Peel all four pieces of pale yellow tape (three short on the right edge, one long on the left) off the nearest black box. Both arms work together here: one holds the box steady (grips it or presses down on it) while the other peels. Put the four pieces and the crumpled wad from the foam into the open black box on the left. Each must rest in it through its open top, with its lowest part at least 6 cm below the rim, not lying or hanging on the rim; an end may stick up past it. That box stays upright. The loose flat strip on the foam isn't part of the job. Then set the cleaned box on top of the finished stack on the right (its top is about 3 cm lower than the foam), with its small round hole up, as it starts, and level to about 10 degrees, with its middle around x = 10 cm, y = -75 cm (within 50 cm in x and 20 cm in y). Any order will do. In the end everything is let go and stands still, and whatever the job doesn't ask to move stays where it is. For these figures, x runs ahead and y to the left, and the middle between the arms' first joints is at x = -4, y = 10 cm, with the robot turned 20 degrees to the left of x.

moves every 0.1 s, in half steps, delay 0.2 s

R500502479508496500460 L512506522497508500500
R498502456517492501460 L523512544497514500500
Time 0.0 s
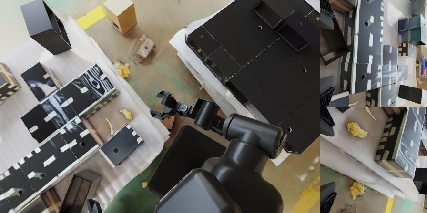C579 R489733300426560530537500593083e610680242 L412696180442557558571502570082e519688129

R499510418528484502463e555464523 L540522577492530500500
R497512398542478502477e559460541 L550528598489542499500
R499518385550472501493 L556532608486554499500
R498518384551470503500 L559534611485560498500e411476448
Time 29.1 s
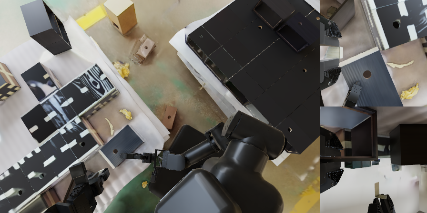C579 R447737227400500508500400500010e577693248 L425711206487596523590502543023e443627121

R500502506 L410502420501432501490
R500502506 L401500417501434501490
R500502506 L397502409501436501490
R500502506 L407510420501444501490
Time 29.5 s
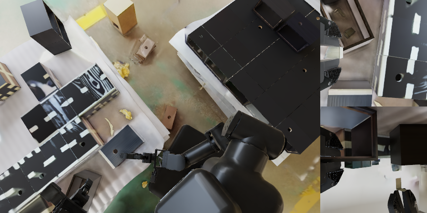C579 R447737227400500508500400500010e577693248 L407711191477596517561500580023e449626112

R500502506 L423520432500456500490
R500502506 L447546453500474500490
R500502506 L461566465499488501490
R500500506 L484592482
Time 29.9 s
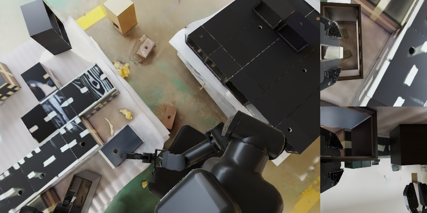C579 R447737227400500508500400500010e577693248 L391714178473596510533499594023e450627110

R500502506 L492604491
R500502506 L502612496
R500502506 L502610493
R500502506 L500588494
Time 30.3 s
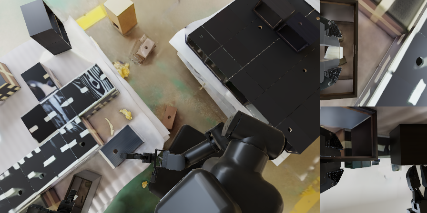C579 R447737227400500508500400500010e577693248 L389734177473596510532500595023e449632113

R500502506 L500568494
R500502506 L497534497500500500514
R500502506 L497514497500500500507
R500502506 L493502498500498503505
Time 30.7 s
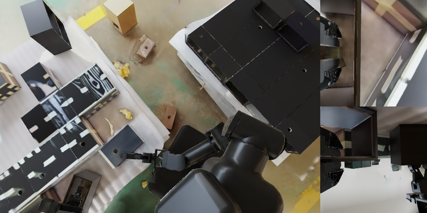C579 R447737227400500508500400500010e577693248 L390747176474596509532500595024e448637117

R500502506 L494500500
R500502506
R500502506 L496500498
R500502506 L496500498
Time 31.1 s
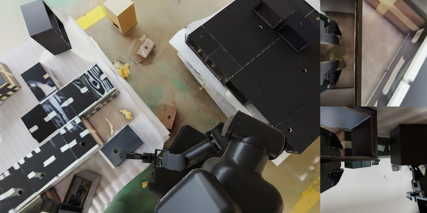C579 R447737227400500508500400500010e577693248 L390748176473596510532500595030e448637117

R500502506
R500502506
R500502506
R500502506
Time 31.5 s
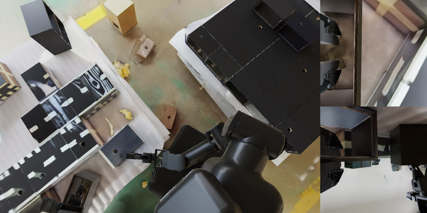C579 R447737227400500508500400500010e577693248 L389748176473596509532500595030e448636116

R500502506 L500472500
R500502506 L500444500
R500502506 L496400504
R500502506 L495372507
R500502506 L503376519504502502505
R500502506 L517392528504502502505
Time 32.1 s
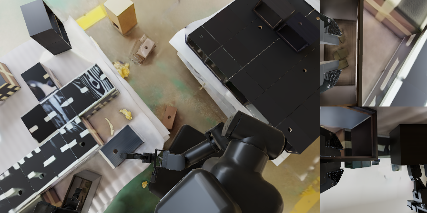C579 R447737227400500508500400500010e577693248 L390731175473596508531501595030e450632112

R500502506 L548430548516506509500
R500502506 L566454565529510517500
R500502506 L598486573538516522500
R500502506 L611498585545520527500
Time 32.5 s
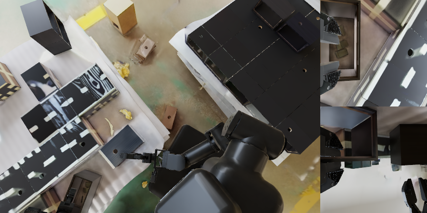C579 R447737227400500508500400500010e577693248 L397715184467592520535492593034e455626104

R500502506 L627512585547522525500
R500502506 L627516585550522525500
R500502506 L615536569545520524500
R500502506 L608558554541520519500
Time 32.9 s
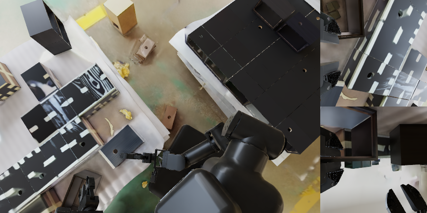C579 R447737227400500508500400500010e577693248 L417712203453568556552471580034e463628097

R500502506 L589580536532516514500
R500502506 L574594522523512511500
R500502506 L546584512512506505500
R500502506 L529574506
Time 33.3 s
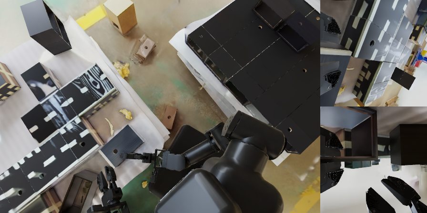C579 R447737227400500508500400500010e577693248 L432724213452544576566461564034e462640101

R500502506 L510538502
R500502506 L508514500
R500502506
R500502506
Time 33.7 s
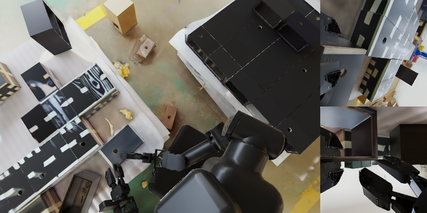C579 R447737227400500508500400500010e577693248 L436733213452543577566460563034e461649106

R500502506
R500502506
R500502506
R500502506
R500502506
R500502506 L499506501
R500502506 L496510498
R500502506 L497514500
R500502506 L499516499
R500502506 L501512501
